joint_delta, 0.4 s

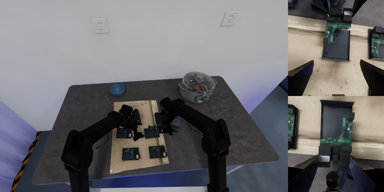R joints 23 118 96 -61 -13 -72, 377 -107 54, -2 25 -97, 100 9 1, 56. L joints -25 112 82 -34 30 47, 367 25 62, 5 -62 -78, -98 -16 6, 86. Camera -43 28 837, 67 -3 -74, -6 -100 -1

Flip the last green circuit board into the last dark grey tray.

R500500500500500500460 L490517512482469570501
